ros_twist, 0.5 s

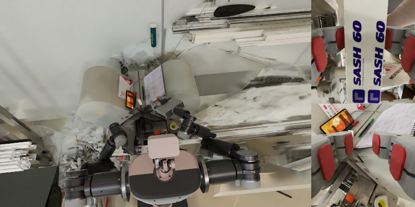R 556 -11 334, 70 39 -60, 48 -88 0, 42. L 301 138 83, 0 -24 -97, -99 11 -2, 51. Camera -197 33 1428, 56 -3 -83, -10 -99 -3

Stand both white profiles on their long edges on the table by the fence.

right_twist: {linear: {x: -0.027, y: -0.040, z: 0.036}, angular: {x: 0.01, y: 0.01, z: -0.01}}
right_gripper: {position: 0.054}
left_twist: {linear: {x: 0.036, y: -0.011, z: 0.025}, angular: {x: 0.01, y: 0.00, z: 0.02}}
left_gripper: {position: 0.050}
